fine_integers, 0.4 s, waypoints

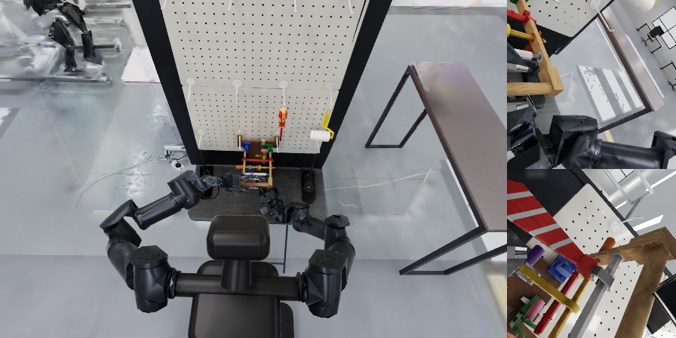R 544 -56 260, 77 51 37, 16 -73 67, 0. L 446 -34 365, 24 -87 -43, -88 0 -48, 31. Camera -149 -43 1369, 55 1 -83, 3 -100 1
54410,-5603,25977,12781,10664,24473,0,44580,-3383,36503,14100,-19045,13966,3111

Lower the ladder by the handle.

54461,-5678,25925,12796,10738,24407,0,44996,-4581,35758,14163,-19007,13953,3194
